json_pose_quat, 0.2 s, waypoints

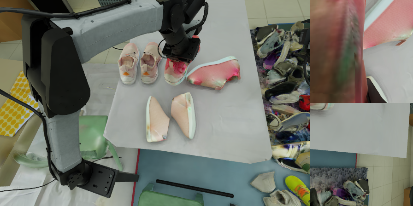R 571 -284 195, 57 55 -62, 65 16 74, 95. L 439 65 190, 27 -21 -94, -22 -96 15, 10. Camera 63 8 630, 39 25 -89, 26 -95 -15
{"right": {"position": [0.571, -0.284, 0.195], "rotation": [0.099, 0.488, 0.755, 0.427], "gripper": 0.095}, "left": {"position": [0.439, 0.065, 0.190], "rotation": [0.090, 0.980, -0.101, 0.146], "gripper": 0.010}}

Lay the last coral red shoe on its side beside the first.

{"right": {"position": [0.572, -0.285, 0.195], "rotation": [0.099, 0.488, 0.755, 0.426], "gripper": 0.096}, "left": {"position": [0.402, 0.007, 0.213], "rotation": [0.222, 0.940, -0.242, 0.098], "gripper": 0.000}}
